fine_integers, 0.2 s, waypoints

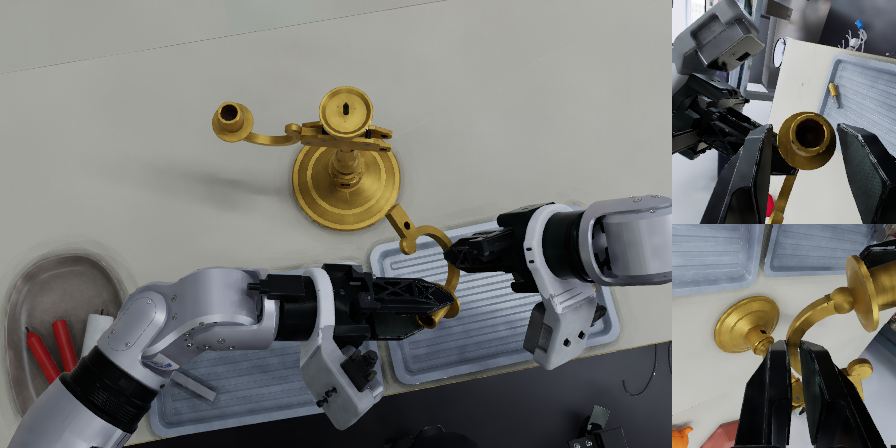R 253 -76 149, 21 59 -78, -21 81 55, 7. L 210 -39 162, -15 -92 -35, -26 38 -89, 37. Camera 142 50 822, 22 -4 -97, -19 -98 0
25334,-7564,14913,-1913,27278,8737,733,21030,-3881,16155,1948,-23731,16000,3695

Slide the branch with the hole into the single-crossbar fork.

25342,-7512,14894,-1883,27334,8752,0,21019,-3919,15970,1893,-23743,15947,688
